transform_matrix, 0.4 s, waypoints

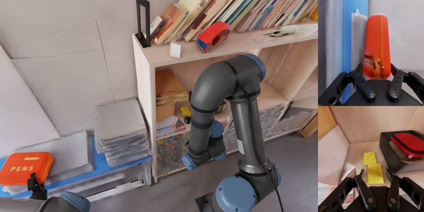R 498 -414 195, 79 -11 -60, -15 -99 0, 71. L 468 506 69, 97 21 -8, 8 2 100, 87. Camera -116 11 993, 68 -23 -70, -32 -95 0
right matrix: 0.597 -0.146 0.789 0.498 -0.092 -0.989 -0.114 -0.414 0.797 -0.005 -0.604 0.195; gripper: 0.071
left matrix: -0.209 0.081 0.975 0.468 0.978 0.022 0.208 0.506 -0.004 0.996 -0.084 0.069; gripper: 0.087

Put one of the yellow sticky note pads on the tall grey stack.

right matrix: 0.597 -0.146 0.789 0.512 -0.092 -0.989 -0.113 -0.416 0.797 -0.005 -0.604 0.181; gripper: 0.037
left matrix: -0.209 0.081 0.975 0.468 0.978 0.021 0.208 0.506 -0.004 0.997 -0.083 0.069; gripper: 0.088
